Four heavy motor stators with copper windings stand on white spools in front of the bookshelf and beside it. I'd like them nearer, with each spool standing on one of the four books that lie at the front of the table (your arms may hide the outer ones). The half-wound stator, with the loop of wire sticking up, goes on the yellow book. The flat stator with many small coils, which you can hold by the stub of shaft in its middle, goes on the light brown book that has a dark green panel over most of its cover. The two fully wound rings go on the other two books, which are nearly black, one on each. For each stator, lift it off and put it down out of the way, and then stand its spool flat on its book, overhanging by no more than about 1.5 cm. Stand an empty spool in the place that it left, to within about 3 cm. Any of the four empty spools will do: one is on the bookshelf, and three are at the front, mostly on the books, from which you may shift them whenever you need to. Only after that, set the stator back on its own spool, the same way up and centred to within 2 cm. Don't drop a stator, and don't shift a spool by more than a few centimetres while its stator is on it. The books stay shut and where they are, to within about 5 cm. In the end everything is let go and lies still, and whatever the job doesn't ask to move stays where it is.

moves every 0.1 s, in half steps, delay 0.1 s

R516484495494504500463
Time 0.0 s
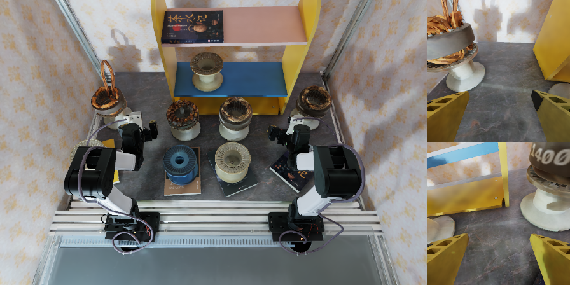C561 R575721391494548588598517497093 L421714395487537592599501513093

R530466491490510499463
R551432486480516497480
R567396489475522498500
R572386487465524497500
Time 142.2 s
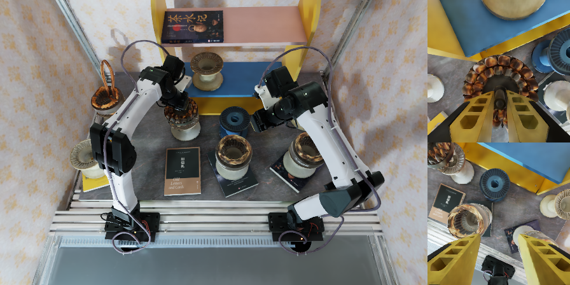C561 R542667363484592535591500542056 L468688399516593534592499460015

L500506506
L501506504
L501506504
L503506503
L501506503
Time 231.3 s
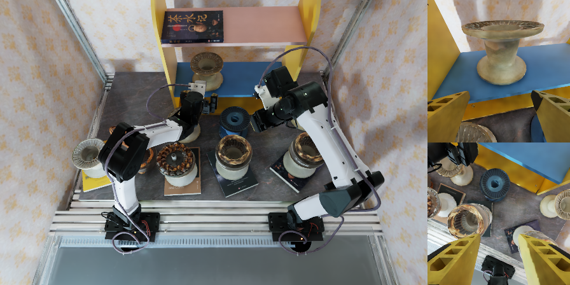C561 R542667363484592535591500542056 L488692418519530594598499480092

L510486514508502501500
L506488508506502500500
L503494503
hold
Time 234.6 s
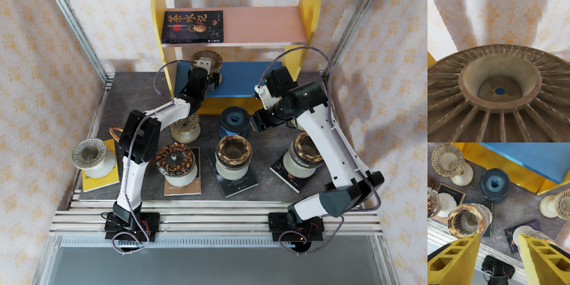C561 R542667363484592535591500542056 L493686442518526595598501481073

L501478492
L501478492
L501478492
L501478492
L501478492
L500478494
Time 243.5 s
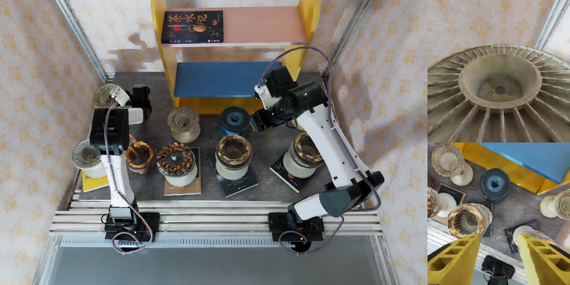C561 R542667363484592535591500542056 L387712421413527542542494591073

L484578478480490504490
L484580478480490504490
L484582478480490504490
L484578478480490504490
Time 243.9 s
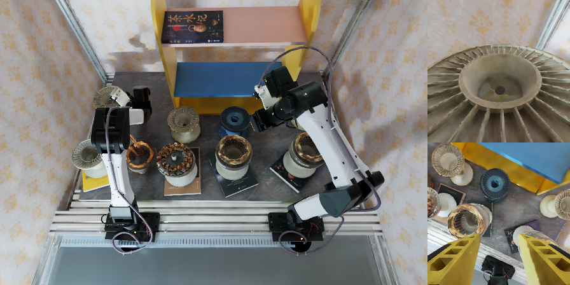C561 R542667363484592535591500542056 L387715421413527541541494591073

L484572478482490502490
L485566476482492502490
L485562476482492502490
L485564476480492504490
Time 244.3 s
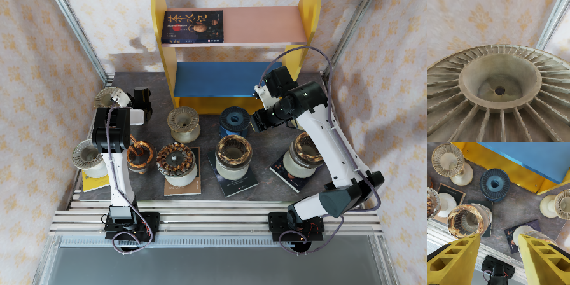C561 R542667363484592535591500542056 L387716421413527541541493591073

L486566474478492503490
L485562476480492504490
L490546480482494502490
L494524485489496502490
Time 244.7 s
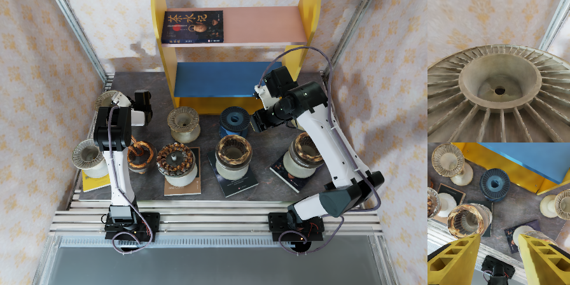C561 R542667363484592535591500542056 L385722419411528537538499592073

L499512491491498501490
L500510494492500499490
L501510496494500500490
L501510496494502498490
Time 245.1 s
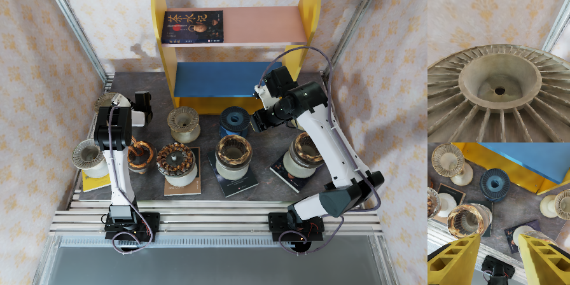C561 R542667363484592535591500542056 L385722418411528535537500593073

L501510496494502498490
L503510499
L503510499
L503508499
L503508499
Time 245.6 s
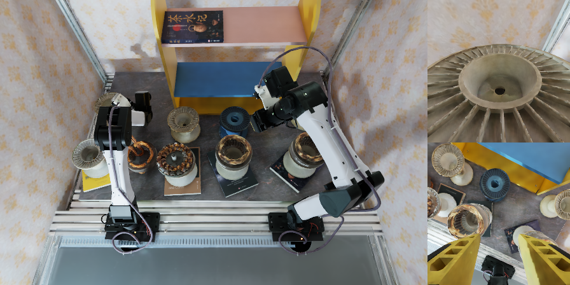C561 R542667363484592535591500542056 L385722418411528535537500593073

L503508499
L501508498
L501508498
L501508498
L501508498
L503508499
L503508499
L503514499
L501520498
L501520498496502499521
L501518498496502499521
L503518499498502499519
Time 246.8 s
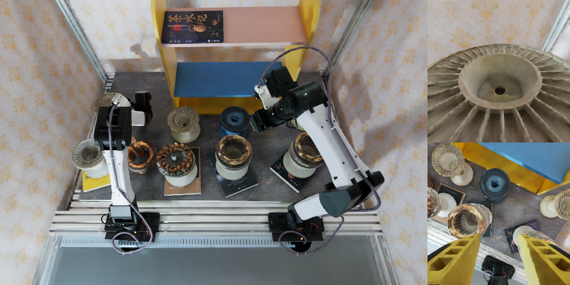C561 R542667363484592535591500542056 L385725417411530535537504593092

hold
L498488506510498501500
L498484506512498502500
L517486499506498487500
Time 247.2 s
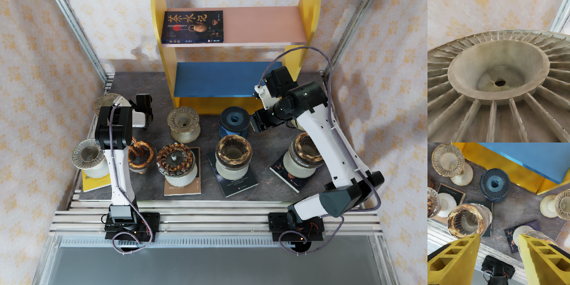C561 R542667363484592535591500542056 L385727417412531534538506592092

L537486491499498472500
L556482485493498458500
L570474481486500449500
L580464475483500446500
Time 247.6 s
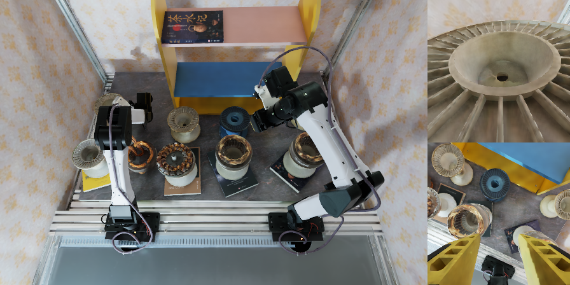C561 R542667363484592535591500542056 L388729415416545531536504593092

L586452472483500444500
L586422470484502448500
L586394470483506452500
L581360468479512457500
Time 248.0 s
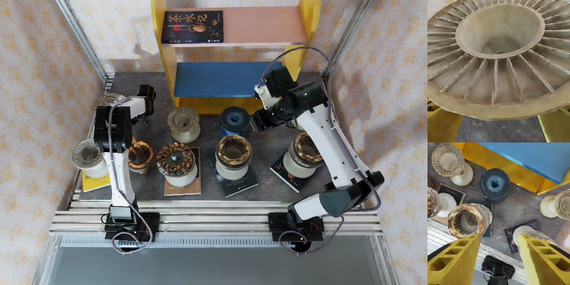C561 R542667363484592535591500542056 L399725412431568524538506592092

L575340464474516459500
L554372466481514470462
L553390444477516473462
L557404420472520471479
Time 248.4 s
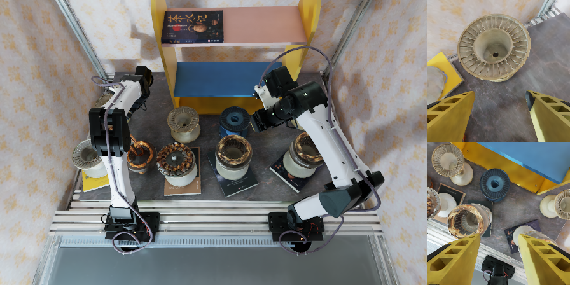C561 R542667363484592535591500542056 L406709410444581520543507590055

L564412412472524469500
L567414409481526468500
L568424407485528470500
L566452404486528472500
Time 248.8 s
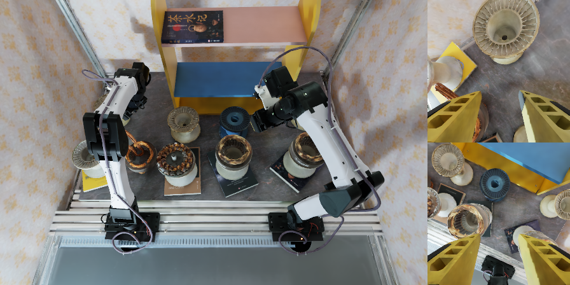C561 R542667363484592535591500542057 L413700399459590514551511585055

L567480402484530471500
L567498402486530472500
L555492430493526478500
L553494442499526478500
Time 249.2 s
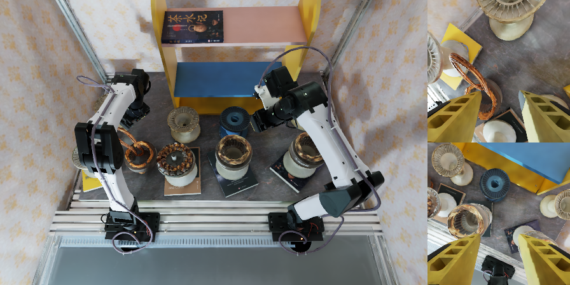C561 R542667363484592535591500542057 L420702384471595507561513578055

L553500450505526480500
L552508448505526479500
L551502462509524480500
L541490484514520484500
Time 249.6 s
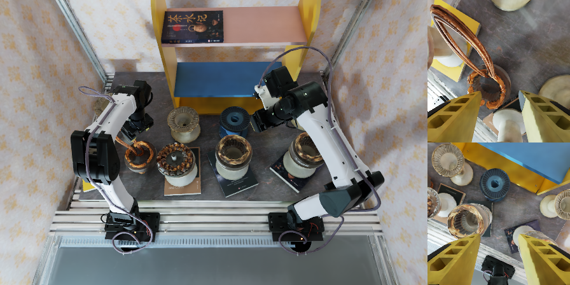C561 R542667363484592535591500542057 L425706374479598504568511572055

L535492495515518486500
L530496498515516488500
L528498497514516490500
L528494499514514490500
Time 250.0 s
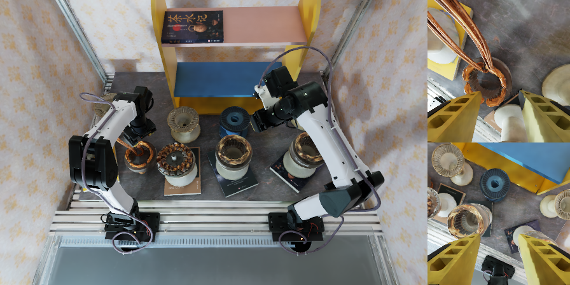C561 R542667363484592535591500542057 L427710371484599505572508569055

L527490501514514490500
L527488503514512490500
L525488502513512492500
L525490500513512492500
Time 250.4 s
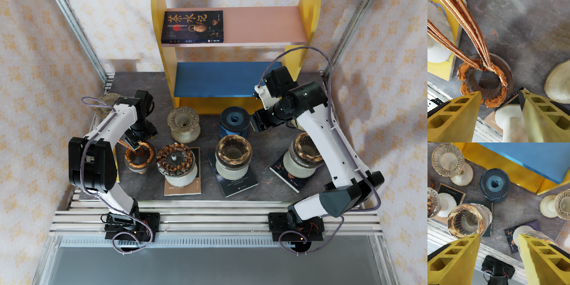C561 R542667363484592535591500542057 L429712370486599506573506568055

L523486501513512492500
L521480505515512494500
L520476509515510494500
L518476510515510494500
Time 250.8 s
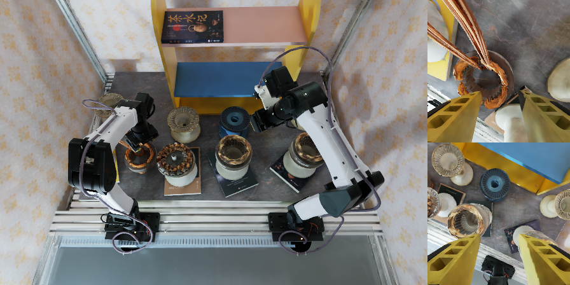C561 R542667363484592535591500542057 L429713369487599507574505567055

L516476508512508496500
L516476508512508496500
L515478507510506495500
L509486505508504496500
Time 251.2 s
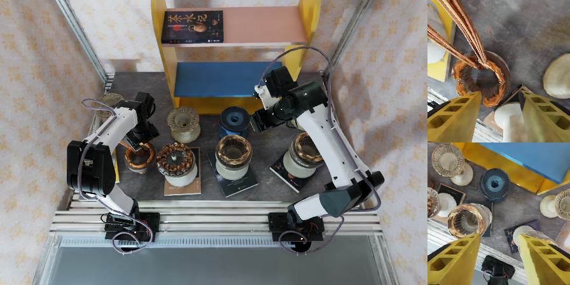C561 R542667363484592535591500542057 L431711369489599511576501565055

L503496503
hold
hold
hold
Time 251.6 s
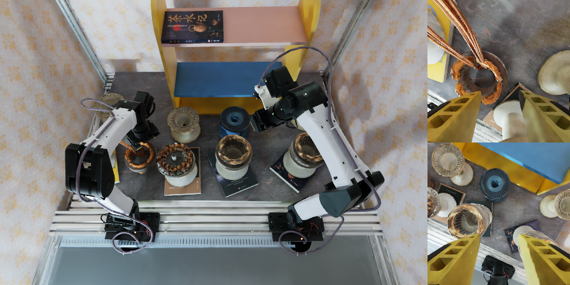C561 R542667363484592535591500542057 L431710370490599513577500564055

hold
L501522498499502502500
L501544496
L500556500
L497554509
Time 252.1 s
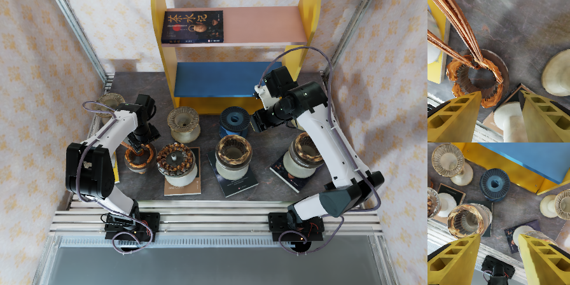C561 R542667363484592535591500542057 L432716368490599511577501563055

L495546520
L495536520
L493538515
L492538510
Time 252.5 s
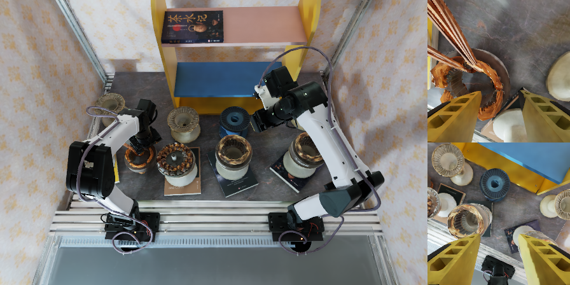C561 R542667363484592535591500542057 L432719370491598515578498563055

L492538506
L492538506495500503500
L492536506
L492536506495498503500
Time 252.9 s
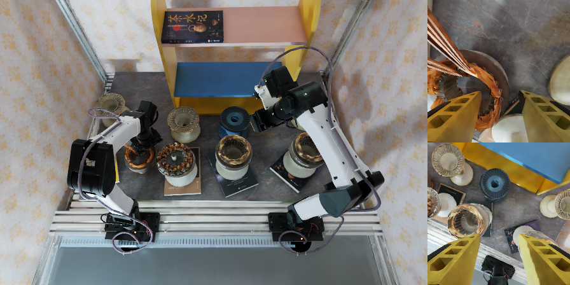C561 R542667363484592535591500542057 L432723370491598515579498562055

L490536503493498502500
L491530501493498502500
L491524501493498502500
L490520499495498503500
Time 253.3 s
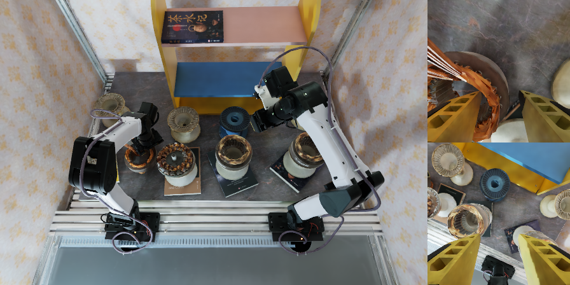C561 R542667363484592535591500542057 L432725371491598515579498561055

L490520499493496502500
L490520499493496502500
L490518499493496502500
L490514499
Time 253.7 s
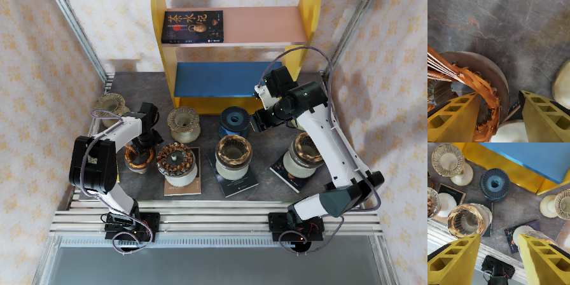C561 R542667363484592535591500542057 L432726370490599513579499561055

L493506502
L497502503
L499500502
L499500502502500501460
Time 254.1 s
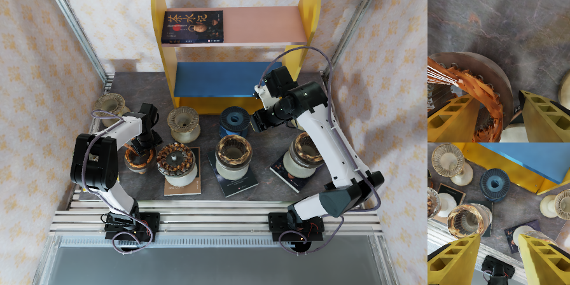C561 R542667363484592535591500542057 L431727370490599512578501562055

L499498502502500501460
L499498502502500501464
L494498500501500503468
L494498500501498504468
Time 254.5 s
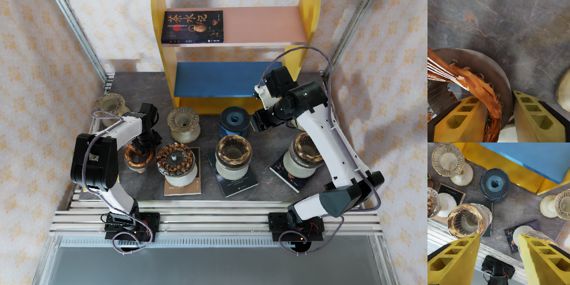C561 R542667363484592535591500542057 L432727371492599513578499562033

L494498498501498504468
L494478498
L494458498
L494436498
L494416498
L494418498
L493420508505500504490
L492426516511500504490
